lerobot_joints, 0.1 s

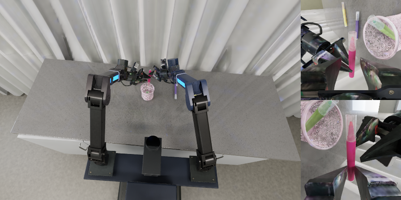R joints 16 144 103 -3 -47 47, 535 34 154, 28 82 -49, 2 51 86, 14. L joints -6 136 90 -12 53 -30, 496 54 161, 23 -84 -48, 1 50 -87, 39. Camera -88 9 1015, 45 2 -89, 5 -100 1
{"right_j1.pos": 16.4, "right_j2.pos": 143.6, "right_j3.pos": 103.1, "right_j4.pos": -3.2, "right_j5.pos": -46.7, "right_j6.pos": 47.0, "right_grip.pos": 16, "left_j1.pos": -6.3, "left_j2.pos": 135.8, "left_j3.pos": 89.9, "left_j4.pos": -12.1, "left_j5.pos": 53.4, "left_j6.pos": -29.8, "left_grip.pos": 47}

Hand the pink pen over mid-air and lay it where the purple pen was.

{"right_j1.pos": 16.4, "right_j2.pos": 143.7, "right_j3.pos": 103.1, "right_j4.pos": -3.2, "right_j5.pos": -46.7, "right_j6.pos": 47.0, "right_grip.pos": 0, "left_j1.pos": -7.3, "left_j2.pos": 137.6, "left_j3.pos": 90.9, "left_j4.pos": -10.7, "left_j5.pos": 52.9, "left_j6.pos": -31.3, "left_grip.pos": 0}
